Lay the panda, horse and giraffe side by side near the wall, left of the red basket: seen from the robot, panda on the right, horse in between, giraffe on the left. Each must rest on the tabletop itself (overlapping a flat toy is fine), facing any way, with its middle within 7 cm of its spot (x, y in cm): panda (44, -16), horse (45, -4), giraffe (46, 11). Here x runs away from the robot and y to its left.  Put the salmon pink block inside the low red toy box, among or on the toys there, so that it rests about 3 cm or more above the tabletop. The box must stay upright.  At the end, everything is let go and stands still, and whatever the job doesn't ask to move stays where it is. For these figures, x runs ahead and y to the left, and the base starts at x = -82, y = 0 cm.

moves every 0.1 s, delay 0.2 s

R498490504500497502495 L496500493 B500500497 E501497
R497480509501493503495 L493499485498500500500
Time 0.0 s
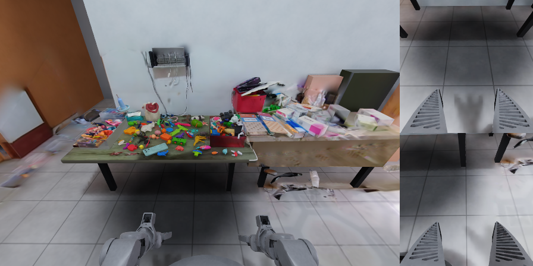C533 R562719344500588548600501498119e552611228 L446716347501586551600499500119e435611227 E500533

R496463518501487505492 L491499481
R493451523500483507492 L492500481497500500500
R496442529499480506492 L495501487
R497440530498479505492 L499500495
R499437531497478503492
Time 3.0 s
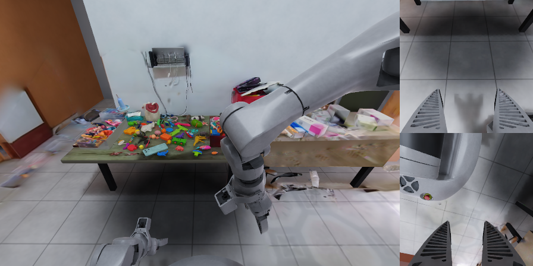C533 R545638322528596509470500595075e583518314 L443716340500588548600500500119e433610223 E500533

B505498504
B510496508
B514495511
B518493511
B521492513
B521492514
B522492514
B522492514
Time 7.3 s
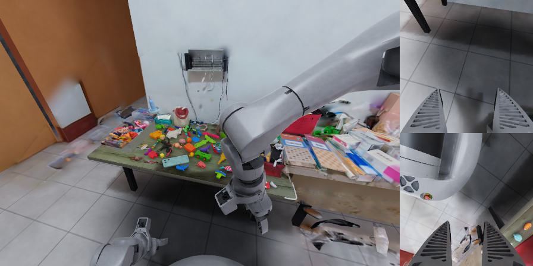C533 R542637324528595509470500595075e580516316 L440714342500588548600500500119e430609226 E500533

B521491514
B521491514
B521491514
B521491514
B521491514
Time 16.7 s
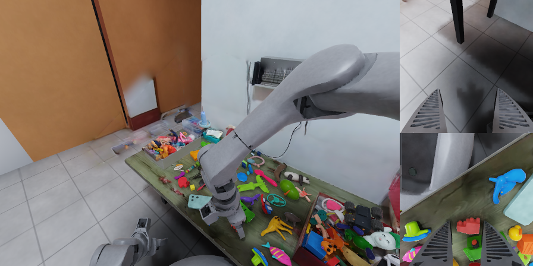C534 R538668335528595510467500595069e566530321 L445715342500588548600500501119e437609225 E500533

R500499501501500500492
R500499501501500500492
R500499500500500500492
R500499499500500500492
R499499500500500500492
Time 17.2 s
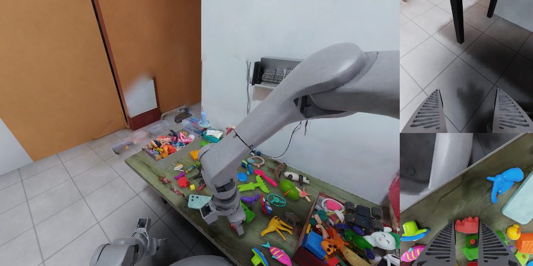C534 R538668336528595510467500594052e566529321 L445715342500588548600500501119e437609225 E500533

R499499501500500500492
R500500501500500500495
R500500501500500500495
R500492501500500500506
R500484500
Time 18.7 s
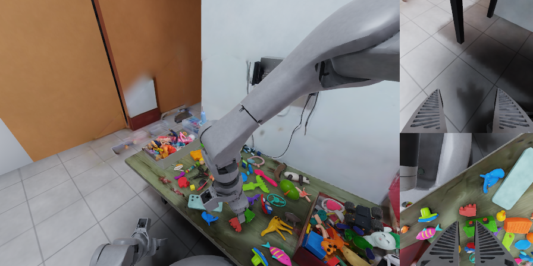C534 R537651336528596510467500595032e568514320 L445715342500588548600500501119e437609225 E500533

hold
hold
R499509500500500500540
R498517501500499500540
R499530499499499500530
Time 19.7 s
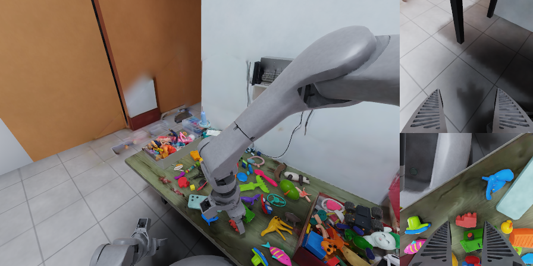C534 R537664337528596510466500594074e566524321 L445715342500588548600500501119e437609225 E500533

R501507499500500500495
R501504499500500500495
R501503499500500500492
R501502499500500500492
R501502499500500499492
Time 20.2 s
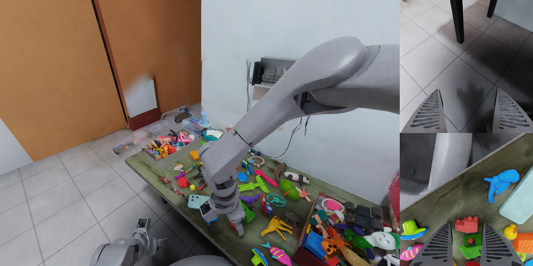C534 R537667337527596510466500594068e565527321 L445715342500588548600500501119e437609225 E500533

R501502499500500499492
R502501499500500500492
R502500499500500500492
R502500499500500500492
R500500500500500500492
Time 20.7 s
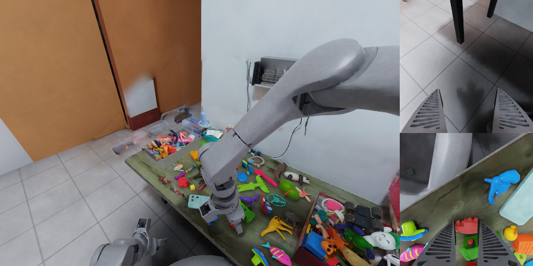C534 R537668337527596510466499594051e565528321 L445715342500588548600500501119e437609225 E500533

R500500500500500500492
R500500500500500500495
R500500500500500500495
R500500500500500500506
hold
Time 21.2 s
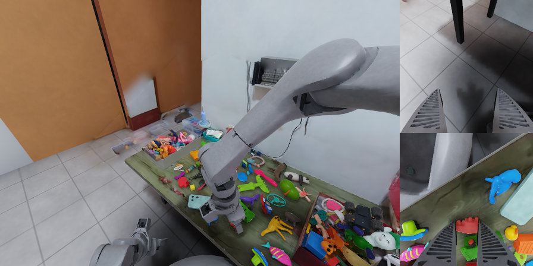C534 R537668336527596510466499594049e565527321 L445715342500588548600500501119e437609225 E500533

hold
hold
R500492500
R500484501
R500471501
R498461501
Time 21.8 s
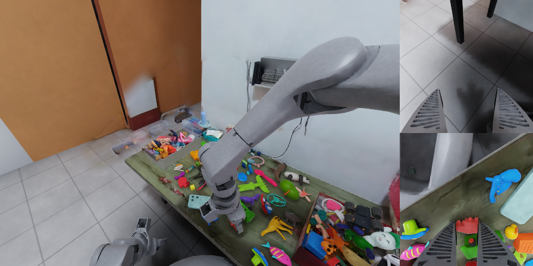C534 R538666336528596510466500594049e566526321 L445715342500588548600500501119e437609225 E500533

R499464503
R499471504
R499484502
R498493501
R498497500
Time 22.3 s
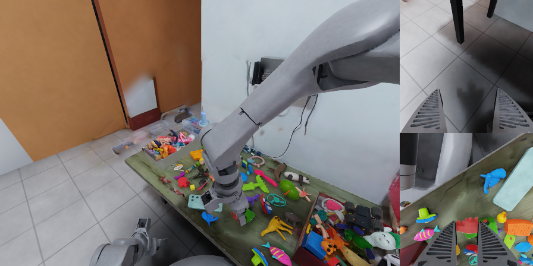C534 R538653337528596510466500594049e567515320 L445715342500588548600500501119e437609225 E500533

R498498500
R498498500
R498498500
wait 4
R505490499500502500500
R510481498500505500500
R530477497500512500500
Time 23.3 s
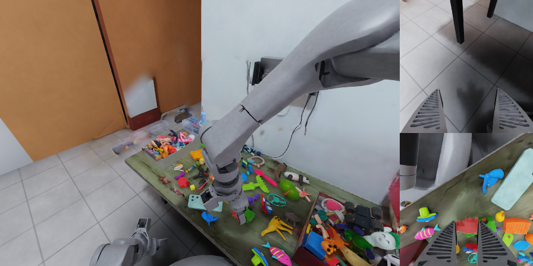C534 R538651336528596510467500594049e569513319 L445715342500588548600500501119e437609225 E500533

R549478496500518500500
R563482496501523500500
R565485495501527500500
R566486493501529500500e549487477
R566486494501529500500e546486473
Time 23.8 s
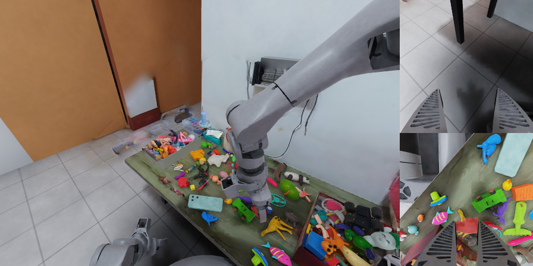C534 R558642333529596501494501600049e585507315 L445715342500588548600500501119e437609225 E500533

R562485497501528501500
R562486497501528501500
R564492494501525500500
R564498494501521500500
R547516496501512500500
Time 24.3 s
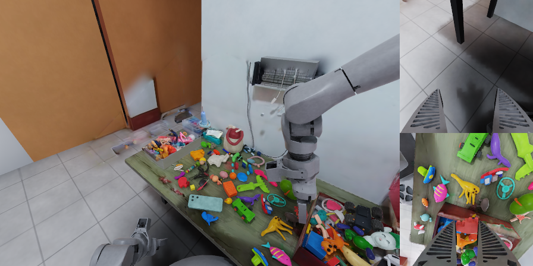C534 R588636329528595488538501593049e606502303 L445715342500588548600500501119e437609225 E500533

R530533499501505501500
R514534498
R506527497
R502518499
R500512500
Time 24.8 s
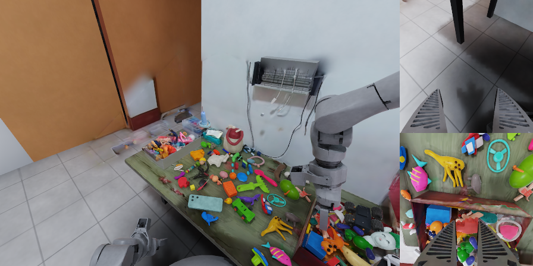C534 R609645327525595484555500584049e617509295 L445715342500588548600500501119e437609225 E500533

R499507501500500500514
R500504501500500500514e502507499
R500502502501500500510e503505498
R502502499
R501502498
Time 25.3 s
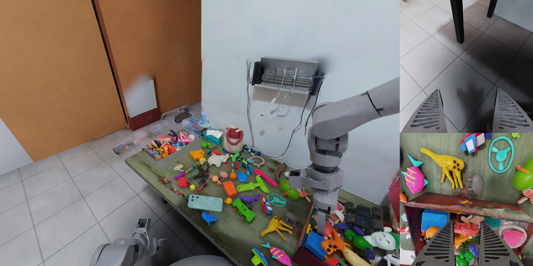C534 R608649328525596484555500584060e617512296 L445715342500588548600500501119e437609225 E500533

R501501499
hold
hold
hold
R501491499
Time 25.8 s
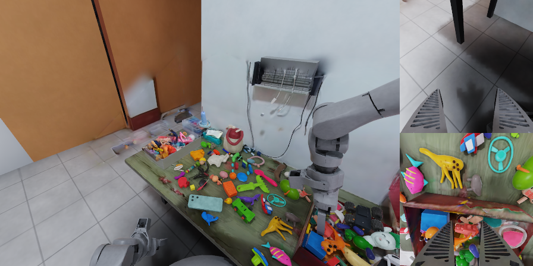C534 R608649327525596484555500584061e618512296 L445715342500588548600500501119e437609225 E500533

R500481499
R502465512
R505456524
R510469546505498502500
R514486560509496504500e504502496
R513501564511495505517e510515495
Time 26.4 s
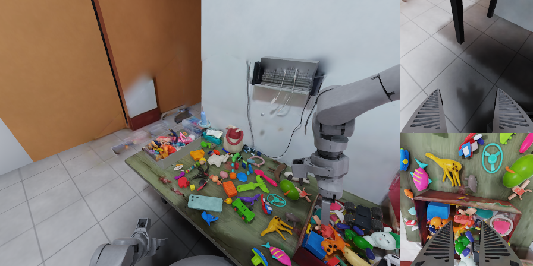C534 R610637333524596484554500584061e617506294 L445715342500588548600500501119e437609225 E500533

R510509562511496507517
R510513560512495508510
R511512562513495508500
R512513561512495508500e509531497
R512513561512496508500e506535501
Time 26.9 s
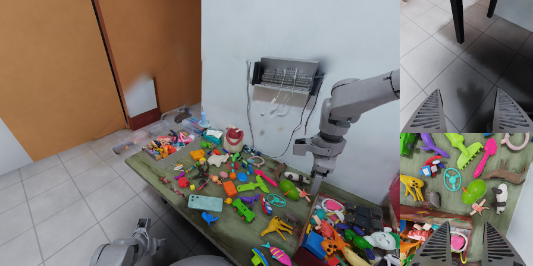C534 R617638365515599505547488587077e620512293 L445715342500588548600500501119e437609225 E500533

R514520551509498507500
R514522549508497506500
R508525533505497504500
R504527514502498502500
R499517504
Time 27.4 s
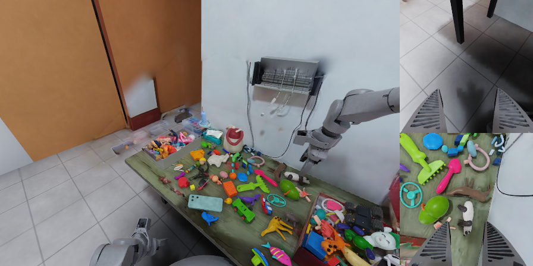C534 R623645393503597524544477587077e620526295 L445715342500588548600500501119e437609225 E500533

R498505502
R497499503
R497498504
R497498504
R497497504
R498498502
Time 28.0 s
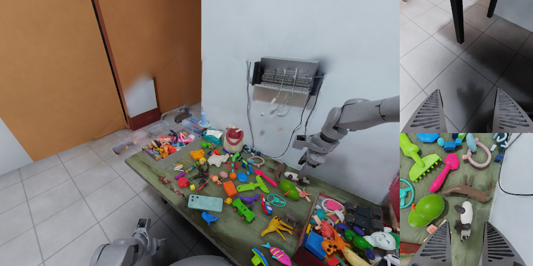C534 R624651395502597525543477587077e619532297 L445715342500588548600500501119e437609225 E500533

R499499501
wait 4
R500509501500501500500
R500519502
R500531500500502500500
R500537499
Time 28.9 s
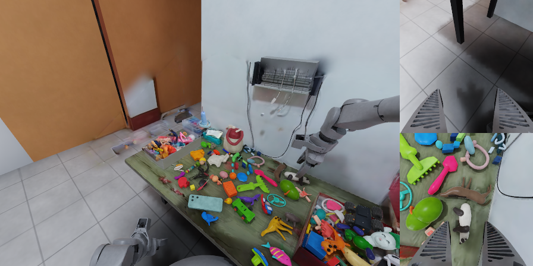C534 R623652397501597526543476587077e618533298 L445715342500588548600500501119e437609225 E500533

R501531498
R501524497
R500515498
R500510498
R500505499500500499495
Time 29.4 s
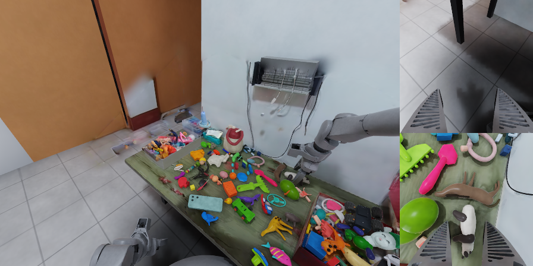C534 R623665397502597526545476586077e615541300 L445715342500588548600500501119e437609225 E500533

R501502500500500499495
R500502498499500500492
R501501498499500500492
R500501498500500500492
R500501499500500500492
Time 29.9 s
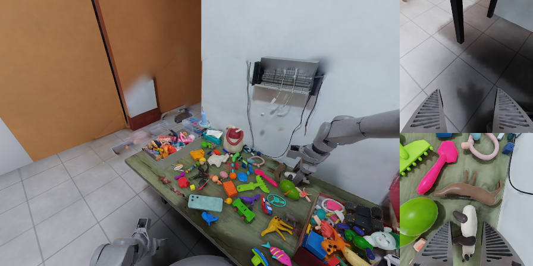C534 R623666397502597526545476586067e614543301 L445715342500588548600500501119e437609225 E500533

R502500499500500500492
R502500499
hold
hold
hold
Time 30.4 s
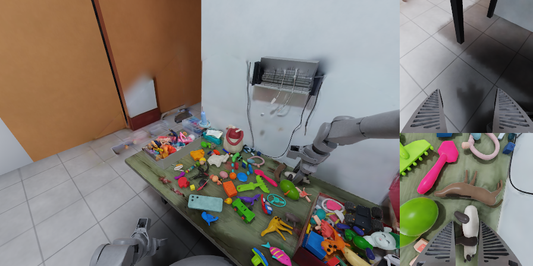C534 R623666397502597526545476586054e615543301 L445715342500588548600500501119e437609225 E500533

hold
R500500500500500500495
R501500500500500500495
R501500500500500500492
R501500500500500500492
R501500500500500500492
R500500499500500500495
R500500499500500500495
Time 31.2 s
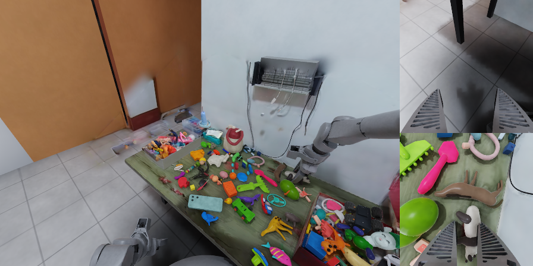C534 R623666397502597526545476586046e615543301 L445715342500588548600500501119e437609225 E500533

R500492500500500500506
R500484500
R502471501
R502461501
R502463502
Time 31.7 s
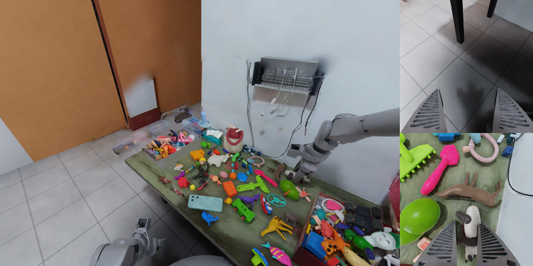C534 R622663397501597526544477587046e616540300 L445715342500588548600500501119e437609225 E500533

R501470503e506488494
R501484502e504497496
R500494501
R501498499
hold
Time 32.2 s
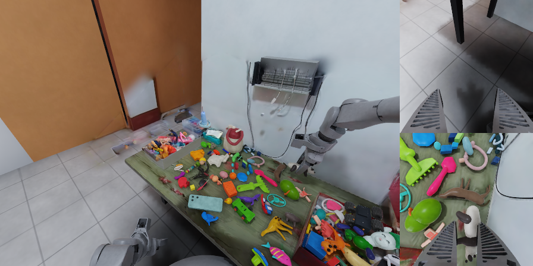C534 R623651397502597526544476586046e619534298 L445715342500588548600500501119e437609225 E500533

hold
R500498501
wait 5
R508499494500504500500
R517498488500507500500
R529496480500516500500
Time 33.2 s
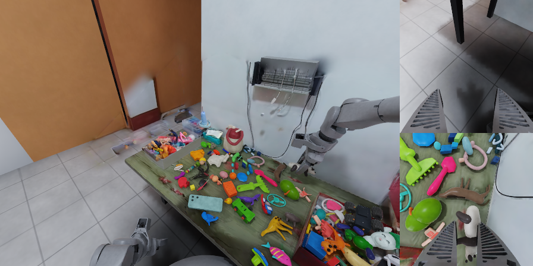C534 R624650396502597526545476586046e619533297 L445715342500588548600500501119e437609225 E500533

R538495474500523500500
R541495472500527499500
R539495473500528499500
R536494475500528500500
R536495475500528500500
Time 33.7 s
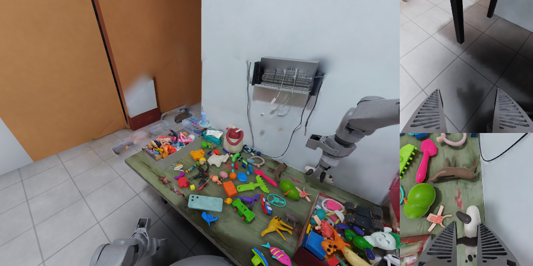C534 R639648386511597524571476566046e624532291 L445715342500588548600500501119e437609225 E500533

R539497474500529500500e502512496
R540501471499529499500e501515498
R542521465498528499500
R541534466498526500500
R528542475498516500500
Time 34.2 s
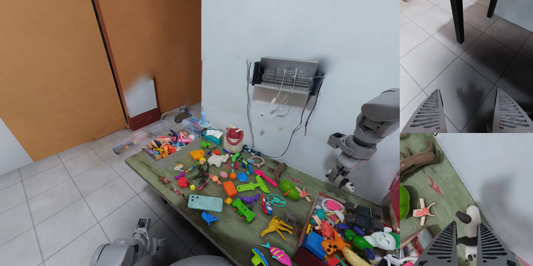C534 R656646376520596517594476523046e625536289 L445715342500588548600500501119e437609225 E500533

R514543486498505499500
R503534496
R499524498
R498515500
R498511501
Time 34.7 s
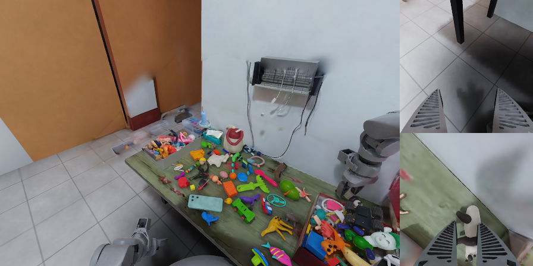C534 R666662368523597511597476506046e623545291 L445715342500588548600500501119e437609225 E500533

R499506501500500500524
R499504501500500500524
R498502501500500500515
R498502501
R499502501
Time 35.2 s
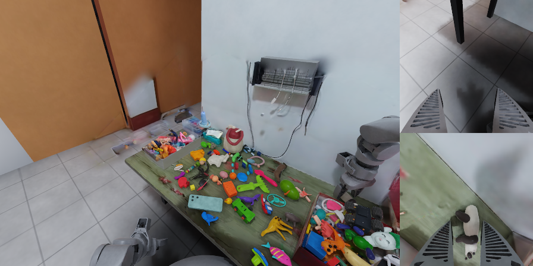C534 R666665367523597511597476506067e621547292 L445715342500588548600500501119e437609225 E500533

hold
hold
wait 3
R500491499
R500482499
R498464501
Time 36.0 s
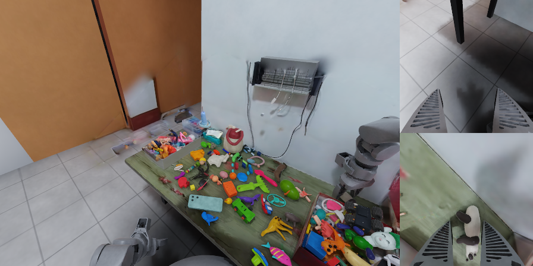C534 R665665368523597511597476506068e621547292 L445715342500588548600500501119e437609225 E500533

R495452503500501500500
R480454513502503501500
R466461521503505502500
R453475526504506504522
R450486528504506504522
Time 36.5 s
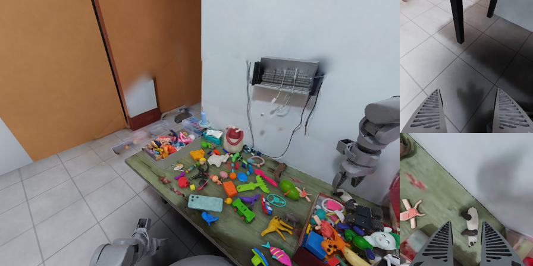C534 R658649371521597512598478502068e623539291 L445715342500588548600500501119e437609225 E500533

R450493527504506504512
R450496525504506504500
R451496527505506504500
R449496528505506504500
R448498529505506504500
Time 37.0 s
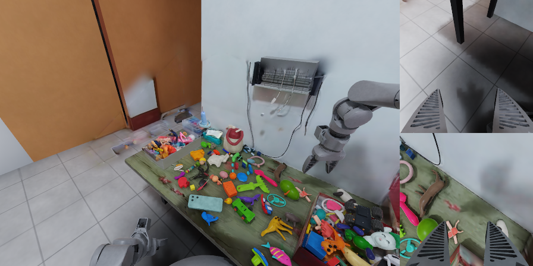C534 R631642386514597518599488489088e618538297 L445715342500588548600500501119e437609225 E500533

R448499529505506503500
R454512524504505502500e485517511
R460525521504503502500e484523510
R479536505
R494531499500502501500
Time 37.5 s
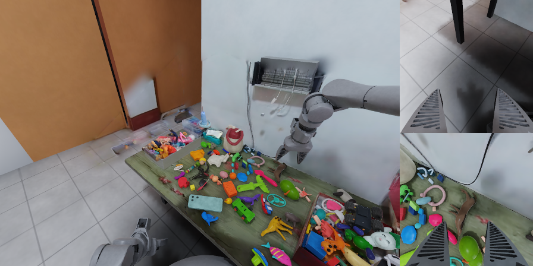C534 R606642401510596527597496477088e613542303 L445715342500588548600500501119e437609225 E500533

R500516499
R501506499
hold
hold
hold
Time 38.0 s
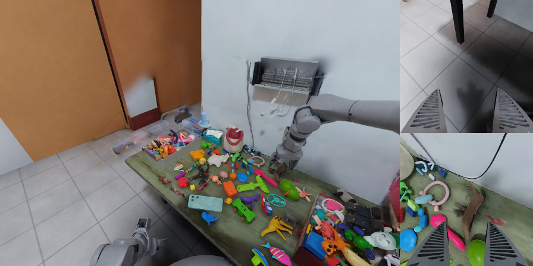C534 R602652401509596527597498475088e610548304 L445715342500588548600500501119e437609225 E500533

R502510501
R502519501
R501530500
R502536500
R502531498
R501522498
R501514498
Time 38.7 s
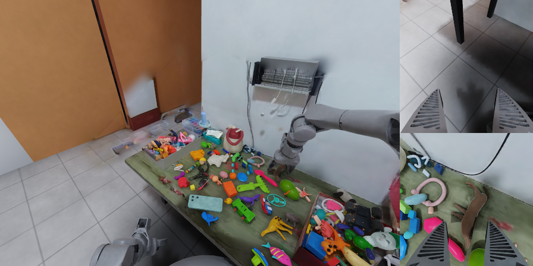C534 R603662403509596527597498475088e606553305 L445715342500588548600500501119e437609225 E500533

R501510498
R502506498500499499495
R502503499500499499495
R501501498500500499492
R503501498500500499492
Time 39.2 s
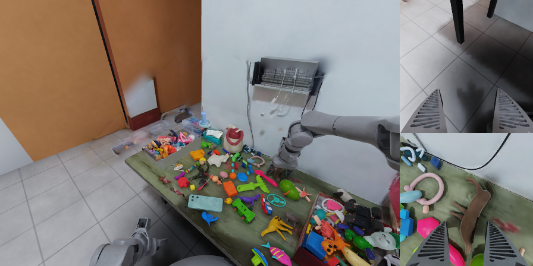C534 R603668403509596527597498476085e604556306 L445715342500588548600500501119e437609225 E500533

R502501498500500500492
R502501498499500500492
R502501498499500500492
hold
hold
